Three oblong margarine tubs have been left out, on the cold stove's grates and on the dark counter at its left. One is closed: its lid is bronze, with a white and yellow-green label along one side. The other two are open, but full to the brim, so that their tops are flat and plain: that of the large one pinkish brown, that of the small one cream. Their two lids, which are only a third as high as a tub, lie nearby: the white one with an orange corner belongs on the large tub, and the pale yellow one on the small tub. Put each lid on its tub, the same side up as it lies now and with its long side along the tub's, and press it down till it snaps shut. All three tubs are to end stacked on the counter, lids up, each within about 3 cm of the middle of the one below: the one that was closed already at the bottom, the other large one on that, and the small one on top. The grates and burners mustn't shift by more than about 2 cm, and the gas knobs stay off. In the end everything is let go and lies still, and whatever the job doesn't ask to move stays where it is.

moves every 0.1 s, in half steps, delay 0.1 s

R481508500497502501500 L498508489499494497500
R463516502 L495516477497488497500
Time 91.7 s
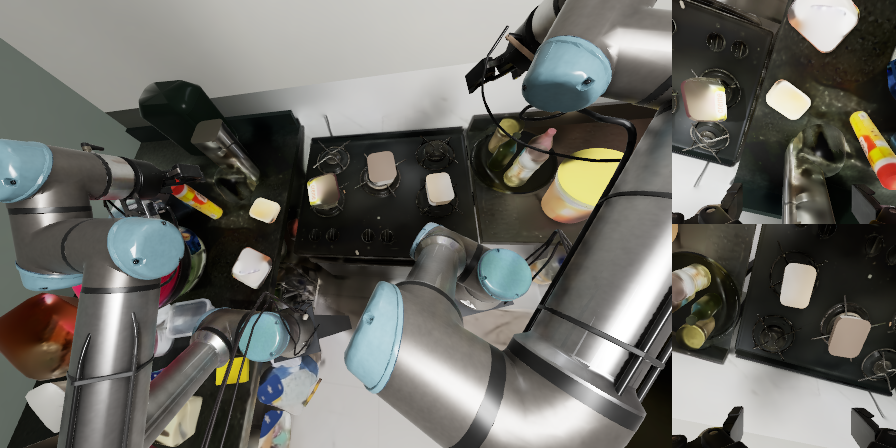C566 R563615369490589545402500478088 L384613328491588547403502477088

R427532502492506504500 L493532455494474492500
R397546504490508505500 L490546439493464489500
R361560502485512507495 L488562421492452487495
R335572498482514508495 L486574408491444484495
R317580494482516508493 L486582402490438481493
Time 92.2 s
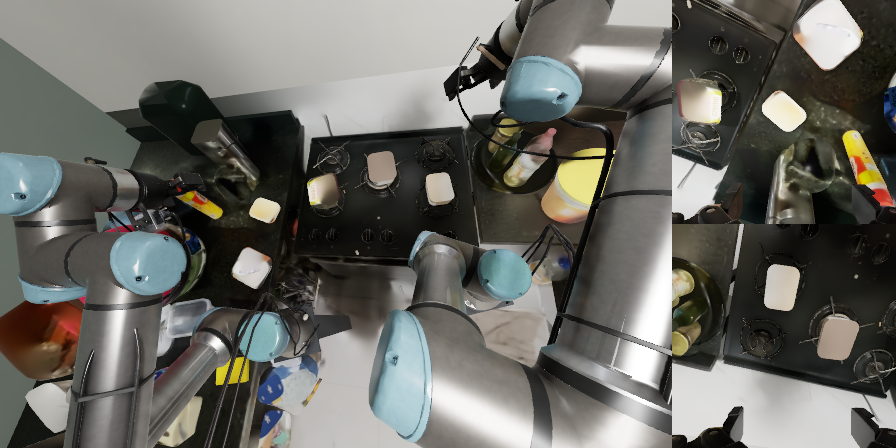C566 R549621370489591541402496482088 L383619320488590542408506461088

R306584490480516508490 L485586399490434481490
R300586484480516508495 L486588402490432480494
R297588481478516507495 L487588404490430480495
R297588474478516507495 L488588409490430480494
R296588470478516507500 L487590412490430480500
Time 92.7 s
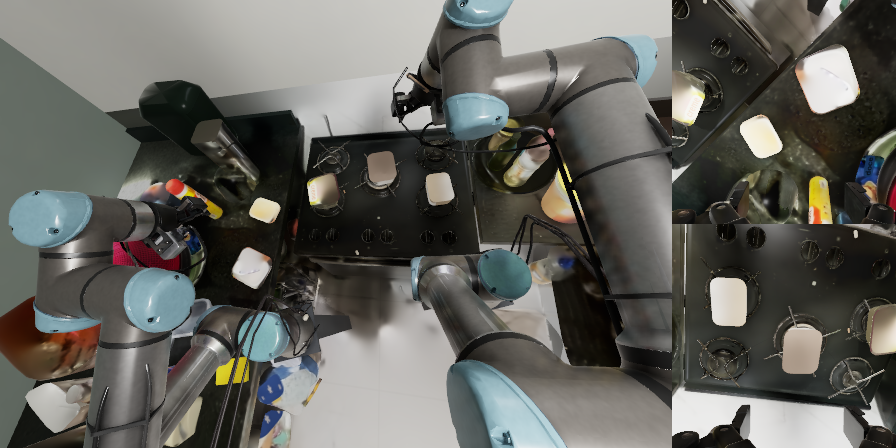C566 R517635368488594531401490492078 L381633303484594531431512429078

R296588465479516505500 L487590417491430478500
R296586464479516505500 L488590421491430478495
R298586458479516505495 L488590426493430478495
R300586454480516503495 L487590430493430478495
R301588450480518503493 L487590434495432477493
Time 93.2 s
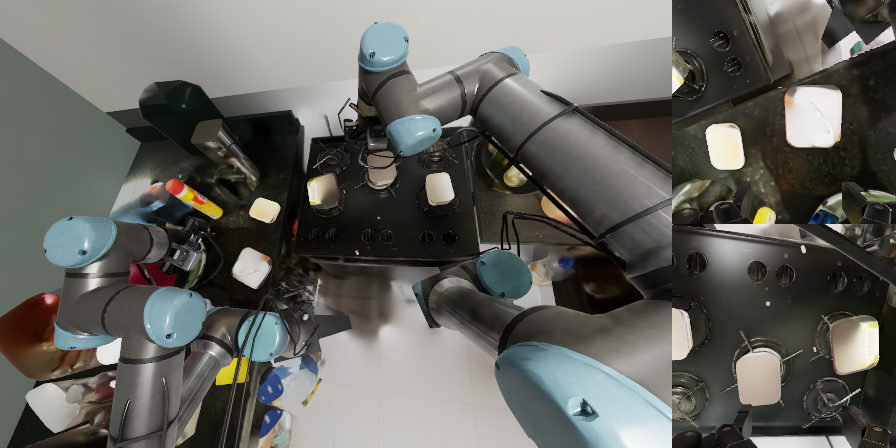C566 R487648362487597521401486502074 L379647292485596522462515409073

R301588446478518503490 L486590438495432477495
R302588442478518503495 L487590442495430477495
R303590438478518503495 L485592446497430478495
R305590435478516501500 L483592452497430478495
R306590431478516501500 L482592455498430476500
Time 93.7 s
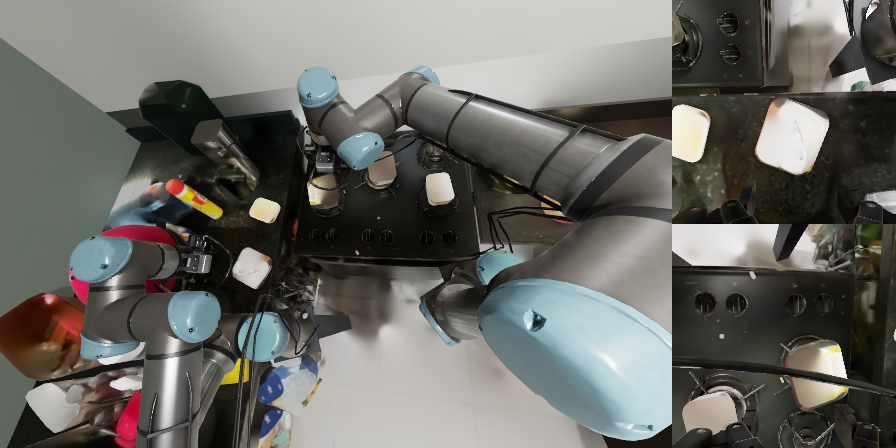C566 R457661354487599511402486512066 L376660283490598515499515401067

R308590425478516501500 L481592459500430477494
R311592422477518500500 L479594463500430477500
R313594418477518500494 L477596469500430477495
R314594415477518498494 L474596472500430477495
R317596411477518498491 L473598475500428477495
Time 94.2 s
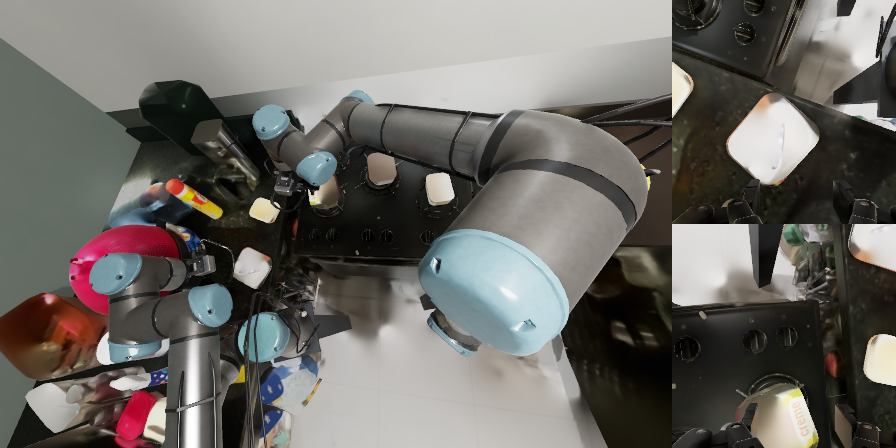C566 R429675342488599500403488523063 L373674278497599513536513408061

R318598408478518496491 L470600477502428475500
R322600405478518496494 L467602480502428475495
R325602401478518496495 L466602483504428476495
R330604399478518496495 L462606487504428476495
R334606399476520496500 L461608490504428476495
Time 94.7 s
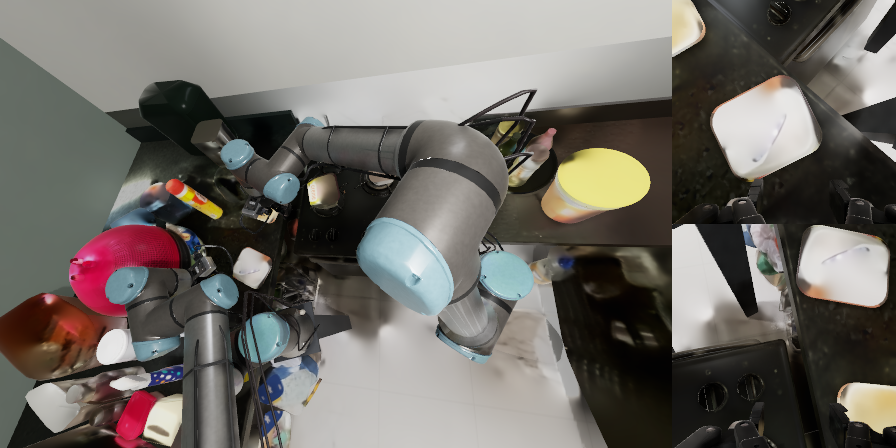C566 R403689329489599490406493533055 L368689276504599515569508428056

R351604405479518494500 L462604493506434479495
R368600412480518495500 L466600494505438480500
R398590430483516494500 L472590496504450482500
R422582445487516495500 L478580496503460486500
R450558463491512497500 L486558497503472491500
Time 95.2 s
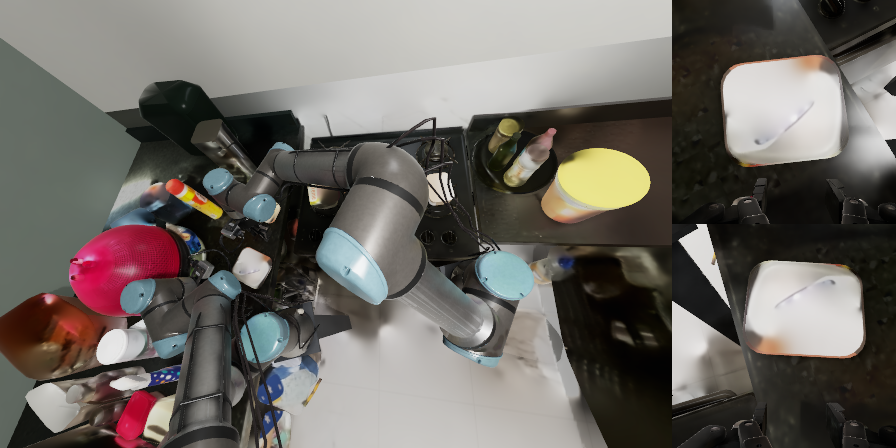C566 R385704317490598482409499542053 L363703275509598519587502451051

R469538478494508498500 L492538497502482494500
R483522488 L496522499501490496500
R491512495 L498510499
R494506498 L500506500
R496504499
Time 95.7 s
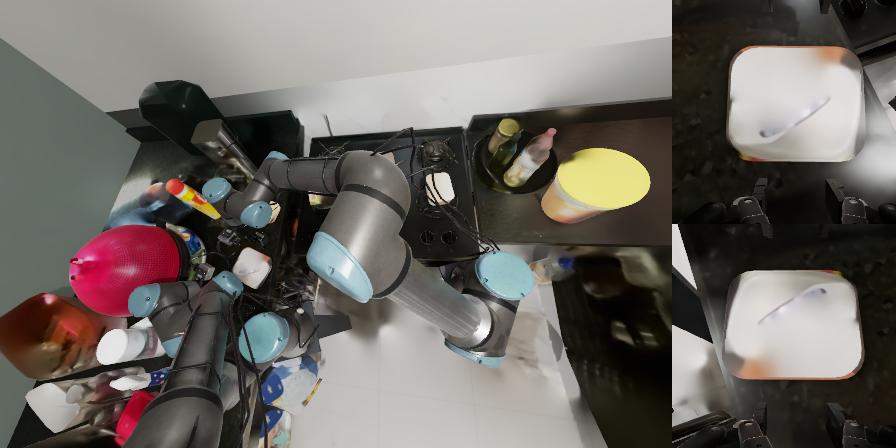C566 R382707315491598480410500544053 L362707275510597520590500456051

hold
hold
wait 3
R503512499 L501512498
R503524497 L501524496
R502540494 L501540496
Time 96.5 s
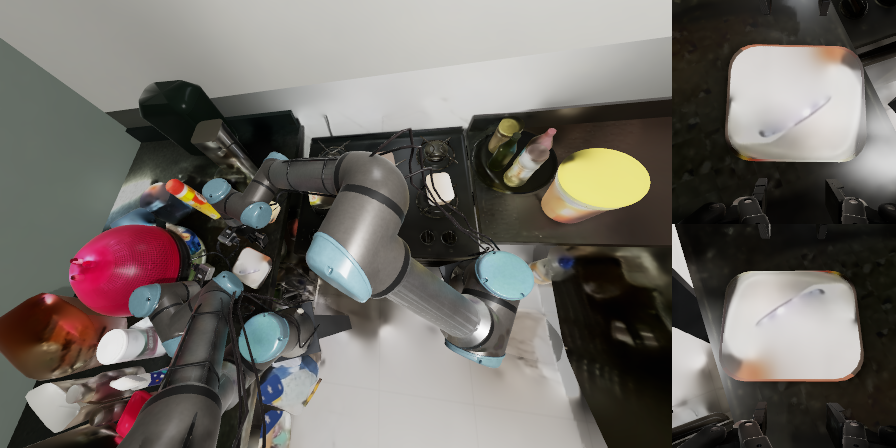C566 R381708315490598480410500544053 L362708275510597520590500456051

R503554491 L503554499
R501556490 L503556503
R500554489 L504554506
R497540484 L508538513
R495528479 L510524519
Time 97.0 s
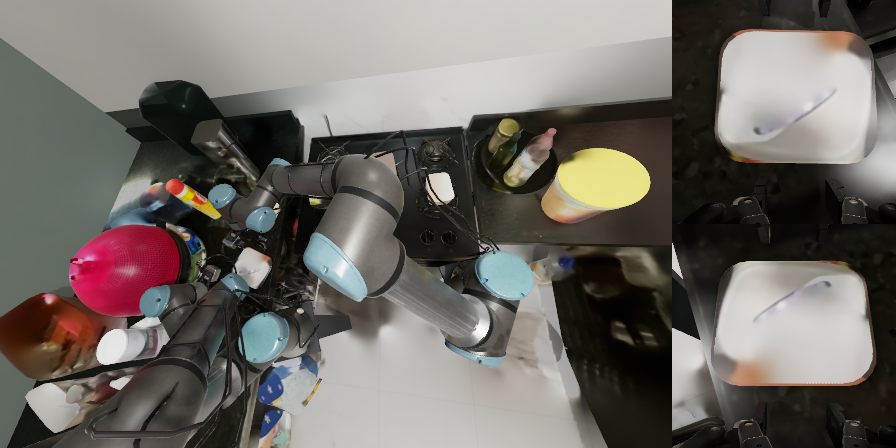C566 R381715313490598480410500544053 L363715275510597520590500457051

R494516476 L510514520
R494510476 L510506520
R495506483 L507504515
R498504489 L505502510
R498502493 L502502507
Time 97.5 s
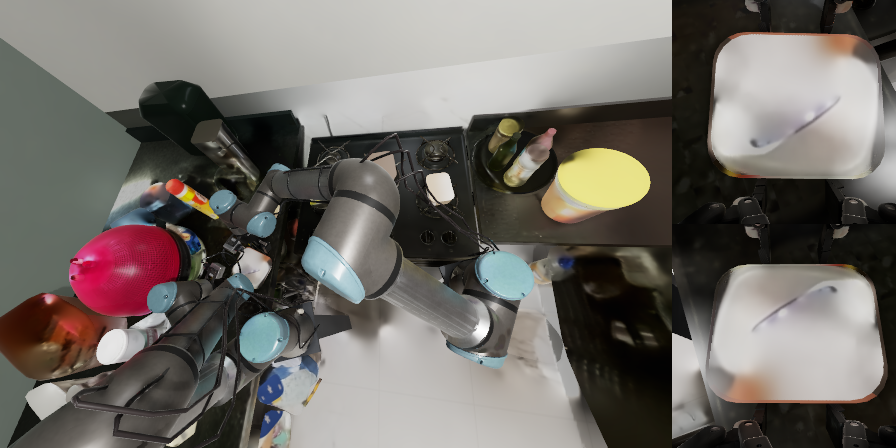C566 R380717310490598480410500544053 L364717278510597521590500457051

L501500503
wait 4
R499500497 L502498501
R499498497
hold
L501498503
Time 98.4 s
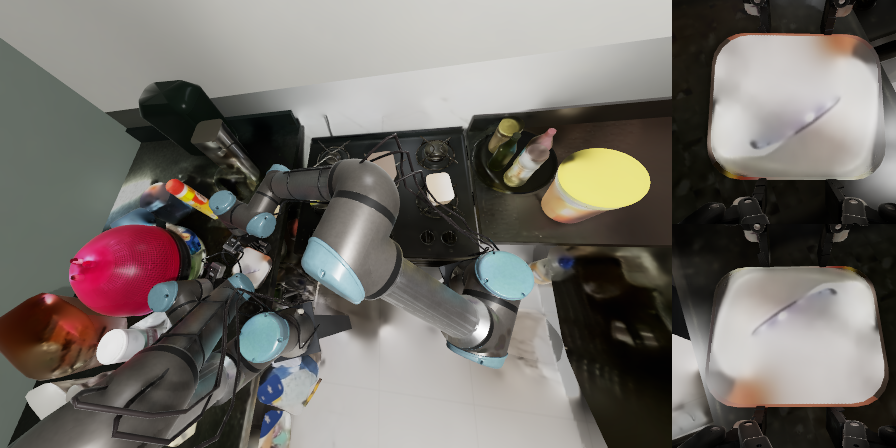C566 R380717310490598480410500544053 L364717278510597520590500457051

L501498503
L501498504
L501498504
L501498504
L501498504
L501498504
R499496496 L501494504
R499494496 L502492505
R504478499 L507476511500504500500
R511462504500502500500 L509462516
R541452523499508502500 L533454539502510501500
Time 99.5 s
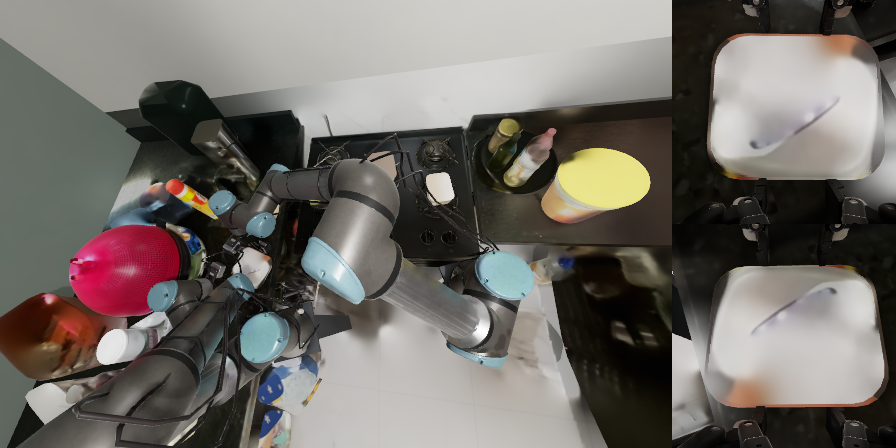C566 R381715311491598480410501544053 L365715278510598520590500456051

R567448543499514502500 L555450560502516501500
R603454562499522502500 L582456586503522499500
R627462579499526502500 L601462604503528499500
R642468589499530502500 L615470618503532499500
R653474595499532502500 L623476625502534501500
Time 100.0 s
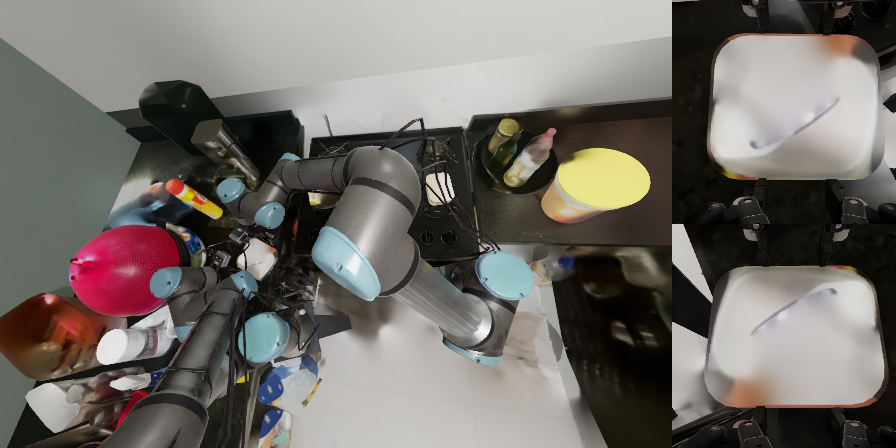C566 R393710319489598481415500552053 L375710289512597519585500448051

R659480597499534502500 L628480629502534501500
R661484598499534502500 L631484632500534500500
R662488600500534500500 L634488635500534500500
R662490600500534500500 L636490636500534500500
R662492600500534500500 L638492636502534501500
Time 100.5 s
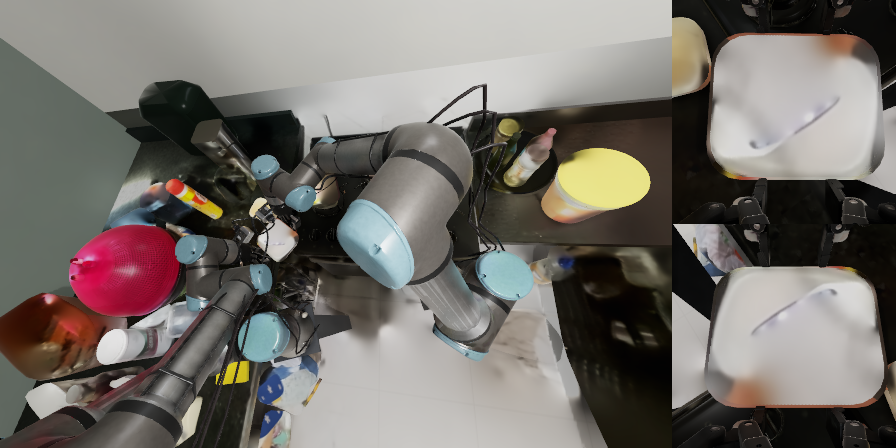C566 R420708336485598484427500568053 L395708310515598516574500432051

R662494600500534500500 L639494639503536499500
R664494599500536500500 L641494640503536499500
R662496598500534500500 L641496640503536499500
R662498598499536502500 L643498640501536498500
R662498598499534502500 L643498640501536498500
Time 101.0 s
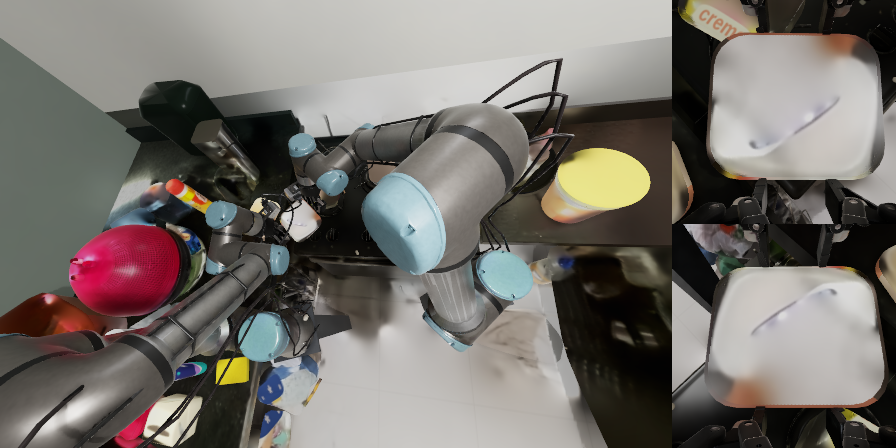C566 R442707350483598486439500579053 L413707328517598513561500421051

R661500598499534502500 L643500640501536498500
R659500597499534502500 L643502640501536498500
R657502596500534500500 L643504640503534499500
R655504596500534500500 L644504638502534501500
R655506596500534500500 L644506638502534501500
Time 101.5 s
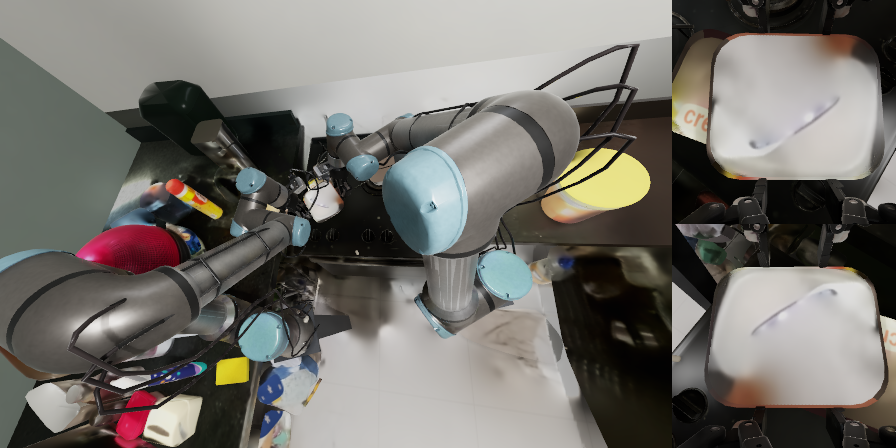C566 R465707365480597489454500589053 L434708349520597510546500411051

R655506596500534500500 L646506637500534500500
R653508595500534500500 L646508637500534500500
R652508592500534500500 L646510637501534498500
R650510592500534500500 L646512637501534498500
R648512591500534500500 L647514635501536498500
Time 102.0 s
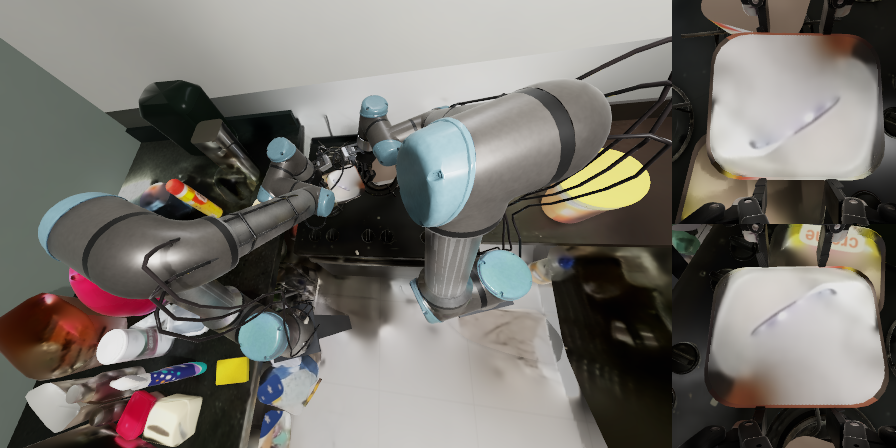C566 R491709382479598493472501596053 L456709371521598506529500404051

R646516590500532500500 L645516635501536498500
R646520590500532500500 L645518635501534498500
R637528585499530502500 L640524626501532498500
R629532580499530502500 L632528619501530498500
R604538567499524502500 L610536597501524498500
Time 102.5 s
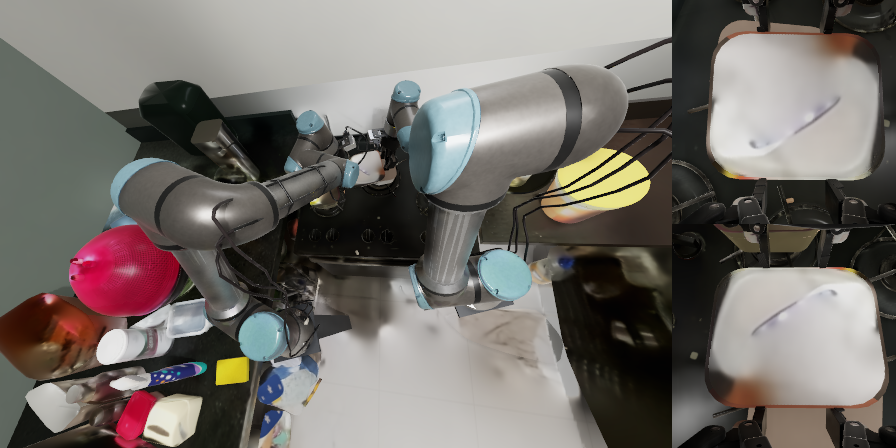C566 R510712394478598497487500599053 L475712389522597503514500401051

R581542552500520500500 L588540576500520500500
R554534534500512500500 L560532551500514500500
R531524520500508500500 L540522531500510500500
R517514510 L526512518
R509506505 L516506508
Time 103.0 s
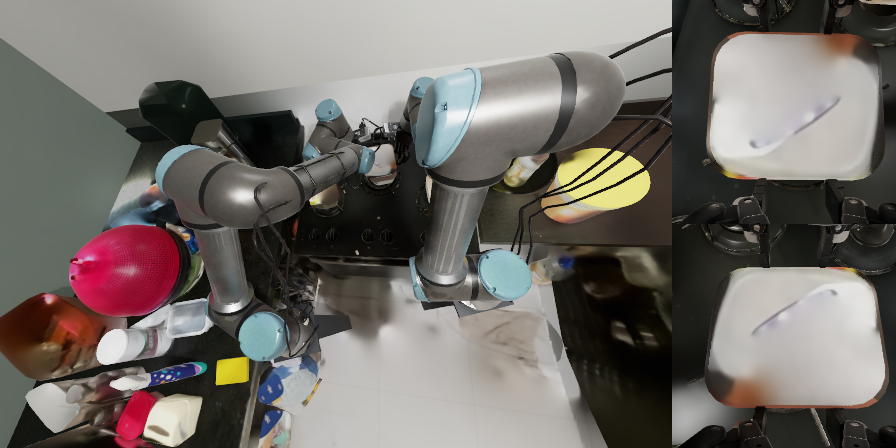C566 R520717400478598498495500600053 L484717398522598501506500400051

R504502501 L511502504
L510500501
L508500501
L508498501
R501504496 L510502495
R503508491 L512506491
R504516489 L512514489
R505524487 L513522488
R504526489 L512524489
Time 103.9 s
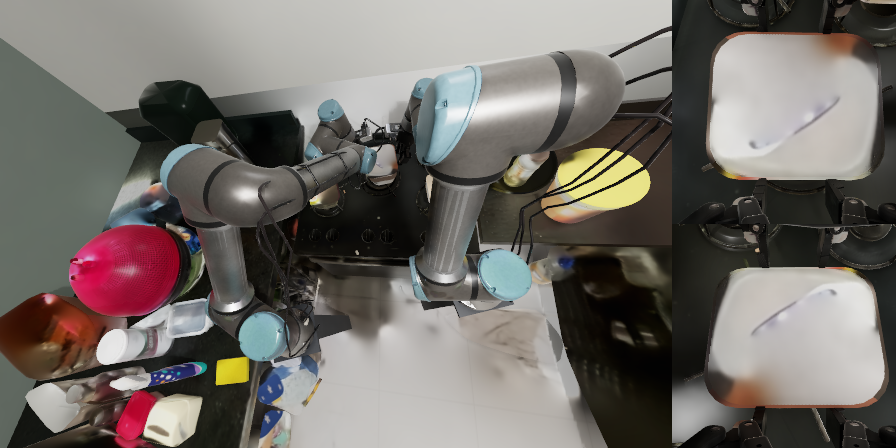C566 R521718400478598499495500600053 L485719398522598501505500400051

R503526491 L511524493
R502520494 L510518495
R499514496 L510512497
R499508496 L507508498
R499504496 L507504498
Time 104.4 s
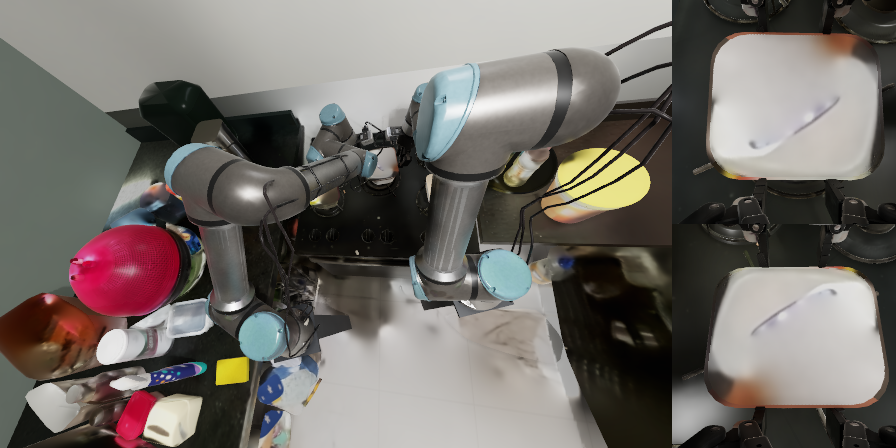C566 R521721399478598499495500600053 L486721397522598501505500400051

R499502496 L507502498
R499502496 L507502498
L507500498
L507500498
R510502497 L497500497
R518502498 L486500497
R524494498 L482494498
R528488499 L475488499
R526466499 L480464501
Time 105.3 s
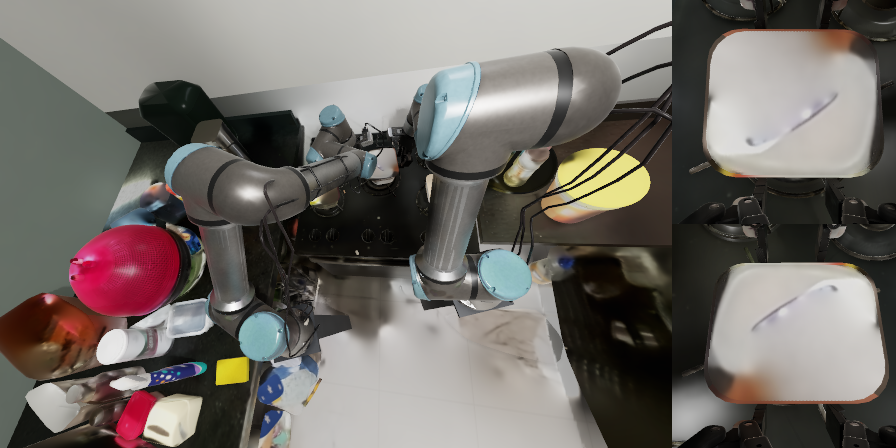C566 R523721399478597498495501600053 L484721397522597501505500400051

R522446499 L489446500
R533440501500500500487 L529438502500500500489
R545436503502500501487 L564436504500500500489
R562454505502500501476 L602450507501500498478
R573470505502500501476 L627468507503500499478
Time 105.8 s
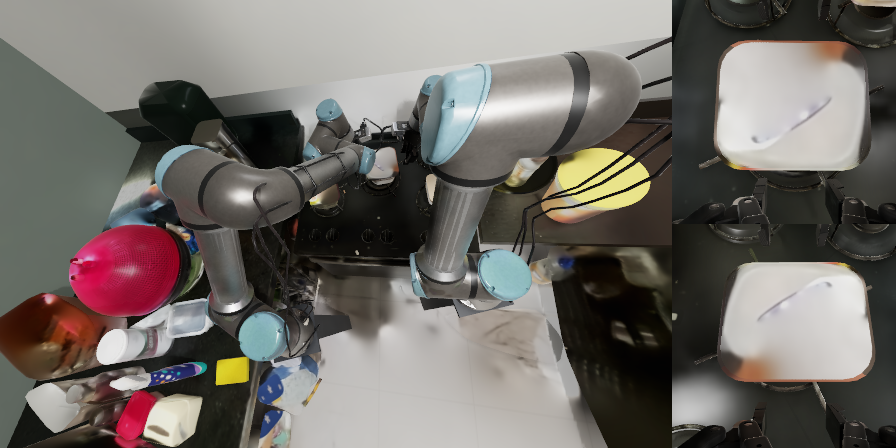C566 R529714399478597498495501600040 L489714397522597501505499400042

R573494505500500500481 L627490507503500499479
R569512503500500500483 L621512507500500500482
R551516501500500500492 L588528504500500500489
R535514498500500500493 L558536504500500500493
R520510497 L533538501
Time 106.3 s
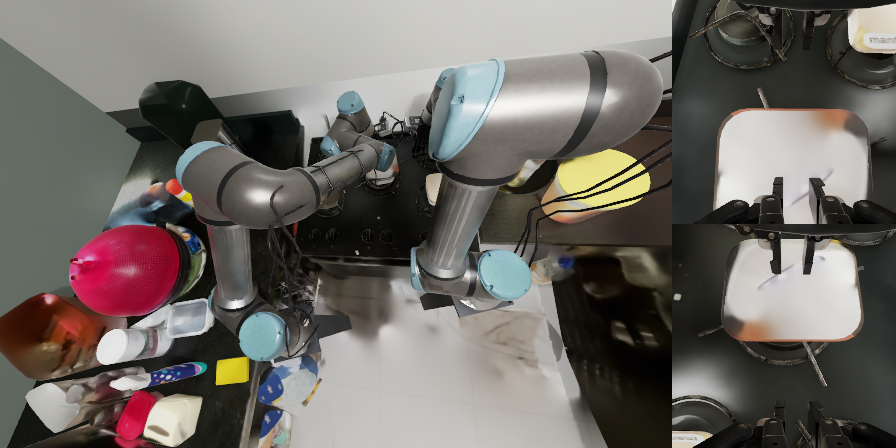C566 R537714400477597499495500600022 L504714398523597501505500400022

R510506497 L518536502
R506504496 L510526501
R503502497 L506518502
R503502497 L504512499
L502506501
